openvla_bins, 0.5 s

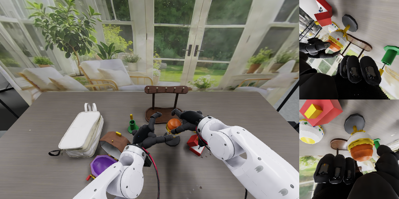R 129 120 598, -58 54 61, -13 68 -72, 77, tips -50 -102 209, -35 -200 206, -10 -118 108, 4 -116 107, 15 -113 96. L 55 141 557, 91 7 41, -26 -66 70, 91, tips -63 103 195, -44 215 193, -8 128 111, 4 125 96, 20 119 86. Camera 616, 0 -73 -68

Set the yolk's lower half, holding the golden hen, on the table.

128 128 128 128 129 129 35 140 119 129 140 143 128 128 128 128 128 128 128 128 128 128 128 128 128 128 128 128 255 128 128 128 128 128 128 128 128 128 128 128 128 128 128 128
